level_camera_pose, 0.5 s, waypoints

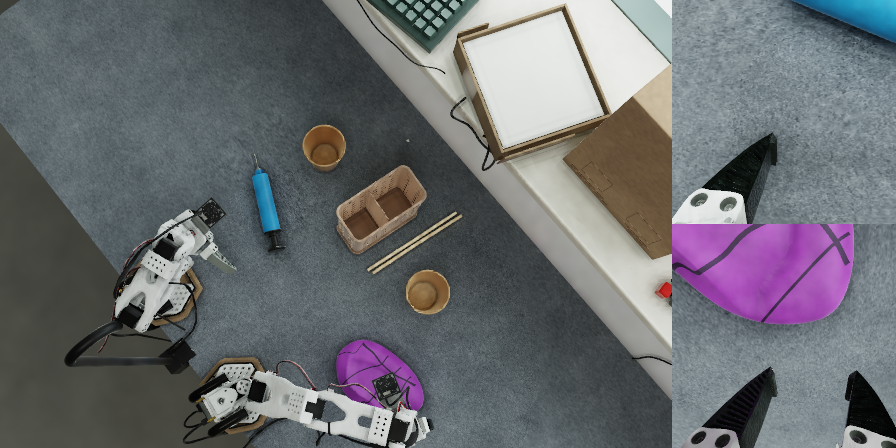R 122 1424 -112, 11 99 -7, 92 -8 38, 45. L -228 1457 241, 27 86 42, 67 14 -73, 110. Camera 1485, 0 99 16, 100 0 0
R531856222511599493592492538045 L443864310527586542567514427110

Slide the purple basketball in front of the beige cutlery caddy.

R528866227500600496592502539044
